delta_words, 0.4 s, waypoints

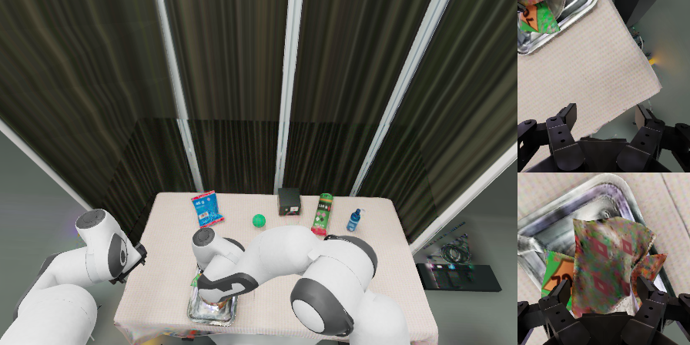R -146 1076 411, 2 100 -1, 86 -2 -51, 77. L -414 930 381, 0 100 0, -59 0 -81, 68. Camera 1149, 1 74 67, 100 -2 0

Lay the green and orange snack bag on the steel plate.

R left 3 down 2 away 1 tipleft 1 open 8 L right 0 tipaway 0 close 1
